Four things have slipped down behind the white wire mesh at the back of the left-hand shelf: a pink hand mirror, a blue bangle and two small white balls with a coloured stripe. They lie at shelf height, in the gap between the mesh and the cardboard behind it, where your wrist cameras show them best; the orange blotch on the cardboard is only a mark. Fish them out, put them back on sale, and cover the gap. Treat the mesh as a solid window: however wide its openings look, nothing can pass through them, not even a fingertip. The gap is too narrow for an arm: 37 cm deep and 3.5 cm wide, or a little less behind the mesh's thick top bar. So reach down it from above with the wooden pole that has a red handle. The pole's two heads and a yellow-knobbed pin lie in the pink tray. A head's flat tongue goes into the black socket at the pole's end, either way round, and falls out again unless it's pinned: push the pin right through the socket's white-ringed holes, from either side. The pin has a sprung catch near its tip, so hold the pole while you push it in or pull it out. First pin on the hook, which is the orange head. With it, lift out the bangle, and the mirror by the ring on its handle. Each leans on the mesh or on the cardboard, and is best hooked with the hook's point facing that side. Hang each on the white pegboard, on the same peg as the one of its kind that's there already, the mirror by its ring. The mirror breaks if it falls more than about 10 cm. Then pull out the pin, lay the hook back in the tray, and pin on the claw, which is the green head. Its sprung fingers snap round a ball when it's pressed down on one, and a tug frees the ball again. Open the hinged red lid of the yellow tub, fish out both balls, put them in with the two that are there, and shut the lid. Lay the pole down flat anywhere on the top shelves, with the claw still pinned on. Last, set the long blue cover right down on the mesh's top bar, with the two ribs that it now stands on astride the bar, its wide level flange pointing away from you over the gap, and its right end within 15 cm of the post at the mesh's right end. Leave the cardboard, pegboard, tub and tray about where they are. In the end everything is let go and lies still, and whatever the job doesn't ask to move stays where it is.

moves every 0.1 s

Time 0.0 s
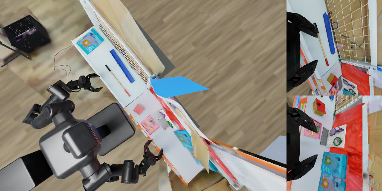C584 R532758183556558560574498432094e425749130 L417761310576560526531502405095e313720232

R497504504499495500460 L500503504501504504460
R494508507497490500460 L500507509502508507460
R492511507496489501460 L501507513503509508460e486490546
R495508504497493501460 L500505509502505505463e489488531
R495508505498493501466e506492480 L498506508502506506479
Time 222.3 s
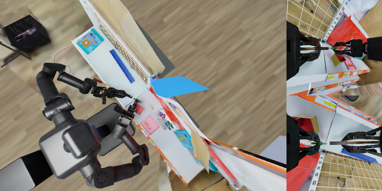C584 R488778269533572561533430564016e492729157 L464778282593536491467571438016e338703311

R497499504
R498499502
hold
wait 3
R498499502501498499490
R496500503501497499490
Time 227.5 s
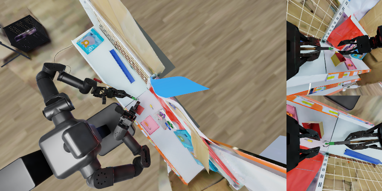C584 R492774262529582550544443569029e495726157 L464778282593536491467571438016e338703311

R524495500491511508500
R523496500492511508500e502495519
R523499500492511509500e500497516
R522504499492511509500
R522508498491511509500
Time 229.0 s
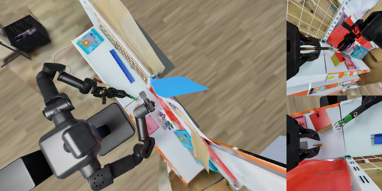C584 R515787258504600505585494552029e496717179 L464778282593536491467571438016e338703311

R506504500498503502500
R504504500498502502500
R504503500498502502500
R504503500498502502500
R504503500498502502500
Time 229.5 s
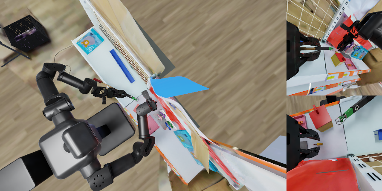C584 R518790257501600500588500548029e495716183 L464778282593536491467571438016e338703311

R503503500e503492505
Re503493502
R504498500
R503499499
R502500499
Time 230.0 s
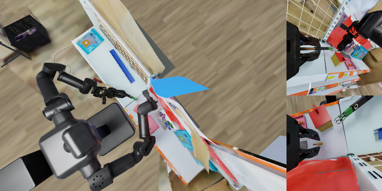C584 R519790258500600499588501548029e496715184 L464778282593536491467571438016e338703311

hold
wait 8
R501506499500494500500
R501512498500487500500
R500513497500491501500
R499511497
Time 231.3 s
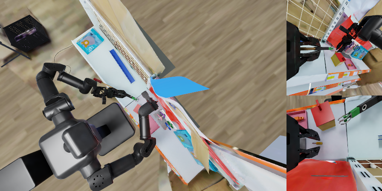C584 R519793257500600500582500558029e496715182 L464778282593536491467571438016e338703311

R499509499
R498509500
R497509501
R497509502
R497506501
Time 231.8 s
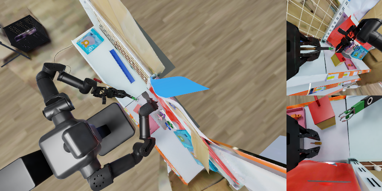C584 R520798257500600499582500557029e495717182 L464778282593536491467571438016e338703311

R497504501
R497502501500500500470
R497502501500500500470
R498503501500500500478
R498503499499500500487
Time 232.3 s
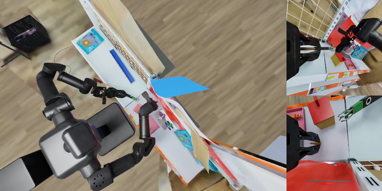C584 R520797257500600500582500557013e495717182 L464778282593536491467571438016e338703311

R498503499499500500487
R498504499500500500487
R498504499
R498503499
R498503499 L503498503496505504490
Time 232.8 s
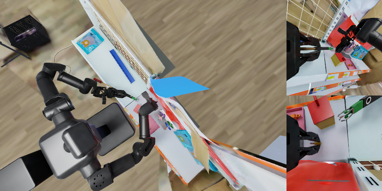C584 R520797257500600500582500557013e495717182 L464778282593536491467571438016e338703311

R498504499 L507495506491510509490
R498498499 L510492513494508507490
R498491499e506492499 L509492511497505503490
R498486499e507489499 L505496507497505504490
R502483501 L505496507497505504490
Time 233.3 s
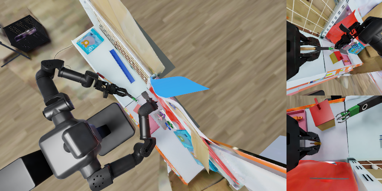C584 R519794257500600500582500557013e497715181 L466777284585546472448556436016e340700314

R500484501 L506495507497504503490
R496486501501497500490 L506496506496504503490
R494487503503495500490 L505496506497504503490
R492488502503494499490 L505496507497503503490
R492487502503495499490 L505496506497503503490
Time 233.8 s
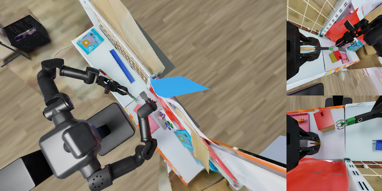C584 R517787258501600503578498562013e499713178 L468776285579549462440548436016e342701314

R492487502503495499490 L506496505497503503490
R492487502504495499490 L506496505497504503490
R495492502502497500490 L504496505
R496492502502497500490 L504496506498501501490
R493489502503495500490 L504497504497503503490
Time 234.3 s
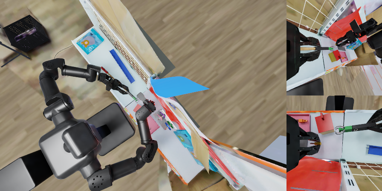C584 R513782259501600507573494568013e501712175 L469775286573551455433541438016e344704314

R491487503504494499490 L505496505497504503490
R492487503504495499490 L506495506497503503490
R492487503504495499490 L506496506497503503490
R493486503504495499490 L506496505497503503490
R493486503503495499490 L505496506497503503490
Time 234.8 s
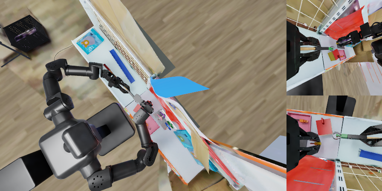C584 R509777260502599513567489573013e502711171 L470774288567553448427533440016e347708314

R493486503503494499490 L505496505497504503490
R492486503504494499490 L505497505496504503490
R492487503504495499490 L505497504496503503490
R492487503504495499490 L505497505497503503490
R492487503504495500490 L505497504497504503490
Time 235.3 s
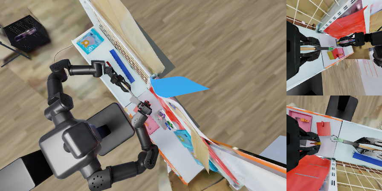C584 R505770261502598520559483579013e504709168 L472772289559553439421524444016e352714314

R496491502502497500490 L504497504498502502490
R495492502502497500490 L504497503498502502490
R492490502503495499490 L502498503497503503490
R491487503504494499490 L504497504496503503490
R492486503504495499490 L505497504496503504490
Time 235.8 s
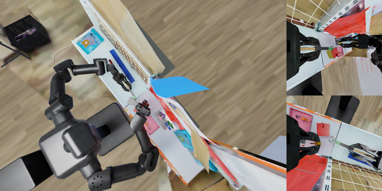C584 R502765262502597525552478583013e504709165 L473771290552553433416516448016e358717314

R492486503504495499490 L505497504496504504490
R492487503503494499490 L505496504497504503490
R495492502502497500490 L504498503
R495491502502497500490 L504498503498502502490
R492489502503495500490 L503498503496503504490
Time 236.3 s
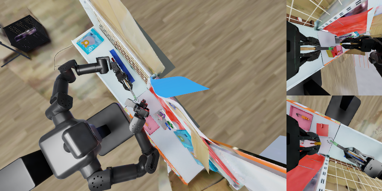C584 R499760263501596529545474585013e505708163 L474771291545552427413509452016e364720314

R491487503504494499490 L505496504496504503490
R492487503504495499490 L505496504496504503490
R491487503504495499490 L505497504496504504490
R492489502504495500490 L504497503497503503490
R490491503504494500490 L504498502
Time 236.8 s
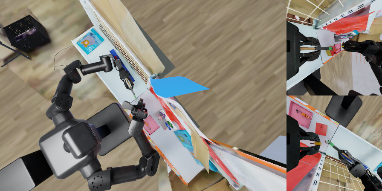C584 R495754265499594535536467587013e506707160 L476769293537550422410501457016e372722313

R489492503504493499490 L501499501
R486492503505492499490
R487492503505492499490
R487497503505492499490
R486501504506492499490
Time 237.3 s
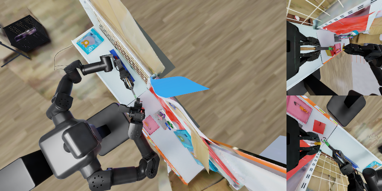C584 R489751267496591542524460588013e506707157 L476769293537550422409501458016e373722313

R485505502505491499490
R488504501504493499490
R490506502504494500490
R488508502504493500490
R488510501504493499490
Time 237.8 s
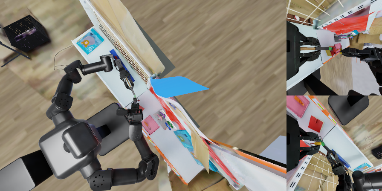C584 R482754269491586550509451587013e504710153 L476769293537550422409501458016e373722313

R488511502504493499490
R491508501503495500490
R492508501503495500490
R491508502504493499490
R489511501504493499490
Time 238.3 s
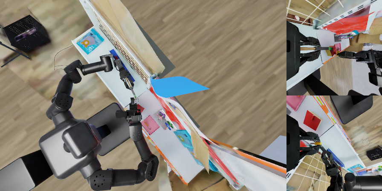C584 R477757270486582555498444583013e504712150 L476769293537550422409501458016e373722313

R489510502504493499490
R491508501502495499490
R492508501502496499490
R489508502504494499490
R488510502504493500490
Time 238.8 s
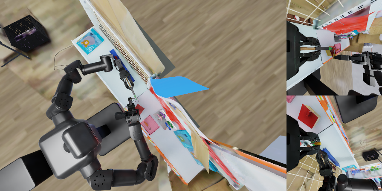C584 R472761271482579559488439578013e503713149 L476769293537550422409501458016e373722313

R490510502504493500490
R492508501503495499490
R493507500502496499490
R492506501503495500490
R493506502503495500490
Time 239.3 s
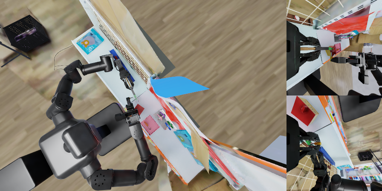C584 R468764272477576561480435573013e502714148 L476769293537550422409501458016e373722313

R494506501502496499490
R493505501502497499490
R492504502502497500490
R493504501502497500490
R495503502502497500490
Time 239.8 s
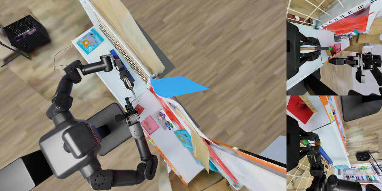C584 R466767273475574563475432569013e502715148 L476769293537550422409501458016e373722313

R495503501
R498503502501498500490
R499502503501497500490
R501503504501498500490
R502501505502498500490e498504503
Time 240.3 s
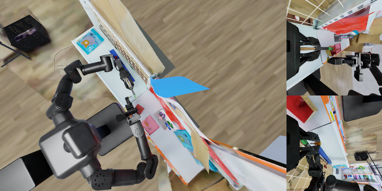C584 R465768274473573563473431567013e502715149 L476769293537550422409501458016e373722313

R501502504501497499490
R501501505501498500490
R501501506502498500490
R502501505
R501501504501499500490
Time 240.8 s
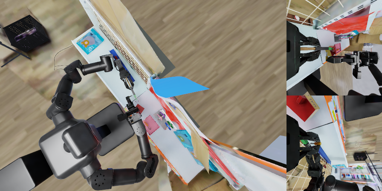C584 R467770276471571564470430565013e502716151 L476769293537550422409501458016e373722313

R499500502
hold
hold
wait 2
R500499503500498500490
R501498504
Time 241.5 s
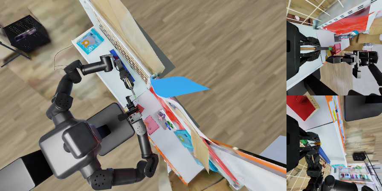C584 R467770277470571563468430564013e502715152 L476769293537550422409501458016e373722313

R503497506500498500490
R501498504
R503498504
R503499503
R505499503
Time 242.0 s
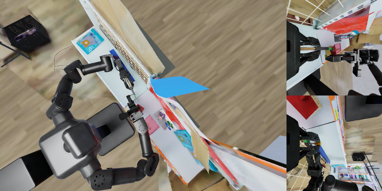C584 R468769278469571562467430563013e502714154 L476769293537550422409501458016e373722313

R503499503
R503499503
R503498503
R505498503
R504498503
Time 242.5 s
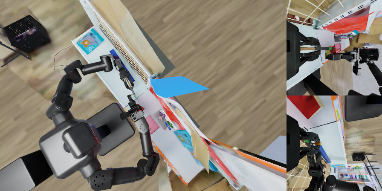C584 R470769279468572562467430563013e503714155 L476769293537550422409501458016e373722313

R504499503
R505499503
R507499504
R507499503
R507498503
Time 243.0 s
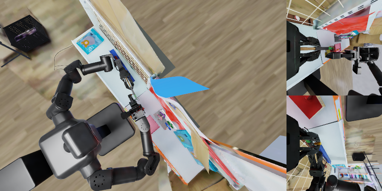C584 R472769280468571562467430563013e503713156 L476769293537550422410501457016e373722313

R506498503
R507498504
R506499503
R505499503
R507499504
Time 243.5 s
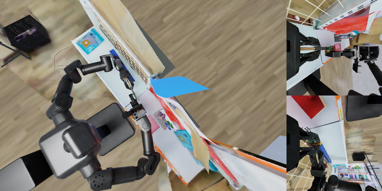C584 R473769281468571562467430563013e503713157 L476769293537550422409501458016e373722313

R507498504
R505498502
R503498502
R503499502
R503499502
R503498502
R503498502
R503498502
R503498501
R503499501
R503499501
R503499501
R503499501
R503499501
R503499501
R502499501501500500515
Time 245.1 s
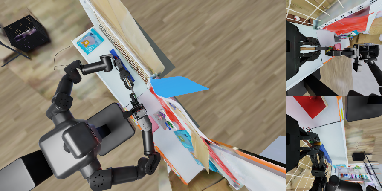C584 R474769281468571562467430563014e503713158 L476769293537550422410501457016e373722313

R502499501500500500515
R502499501500500500513
R500501499500500500506
R501502499
R501502498
